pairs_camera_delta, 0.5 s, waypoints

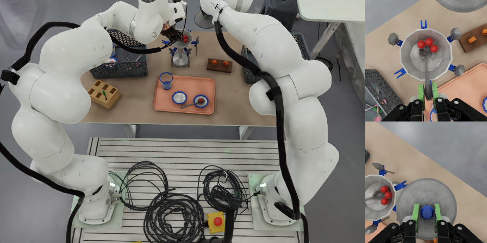R 115 -502 1141, -25 8 97, 84 -48 25, 20. L -46 -376 1120, 18 10 98, 87 44 -21, 12. Camera 1047, 1 -45 -89

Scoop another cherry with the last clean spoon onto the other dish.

R: position x=+0 y=+0 z=+0 grip=-20 | L: position x=+6 y=-5 z=+6 rotation rx=+6.3 ry=+3.5 rz=-1.4 grip=-12
